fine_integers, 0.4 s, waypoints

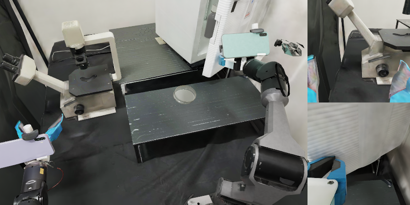R 428 -441 293, 88 -21 -43, -23 -97 0, 0. L 424 283 202, 100 -3 -8, -3 -100 0, 109. Camera -115 31 776, 63 -20 -75, -31 -95 -1
42771,-44072,29256,25358,-2903,16089,0,42444,28290,20179,22917,-385,21128,10876

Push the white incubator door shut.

49279,-41358,29297,25960,-1451,16529,0,42578,29134,21320,22673,-54,21558,10885
